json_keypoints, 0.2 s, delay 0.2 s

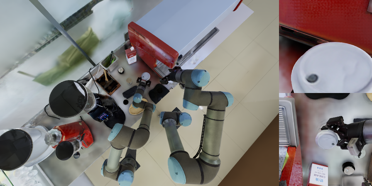R 373 -390 441, 48 -1 -87, -1 100 -1, 87. L 523 -373 80, 41 -74 -53, -88 -48 0, 75. Camera 297 -80 1177, 13 -12 -98, -67 -74 0
{"right": {"points": [315.1, -389.1, 546.0, 373.6, -443.8, 441.7, 373.0, -336.4, 440.3]}, "left": {"points": [473.5, -283.9, 143.4, 481.1, -395.8, 79.7, 564.1, -349.9, 79.5]}}

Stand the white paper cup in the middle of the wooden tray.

{"left": {"points": [472.9, -283.0, 146.0, 480.4, -395.0, 82.3, 563.6, -349.0, 82.1]}}
